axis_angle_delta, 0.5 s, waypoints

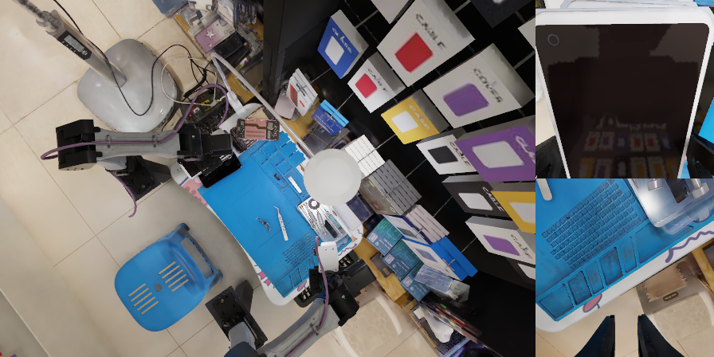R 315 -304 144, 4 7 -100, 86 -51 0, 14. L 221 186 86, -2 2 -100, 3 -100 -2, 77. Camera 306 -35 1195, 3 4 -100, 82 -58 0

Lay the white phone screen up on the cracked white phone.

right position: 0.0 0.0 0.0; gripper: 1.3
left position: -0.2 0.8 -2.2; rotation: -0.20 -0.26 -0.94 2.7; gripper: 7.3
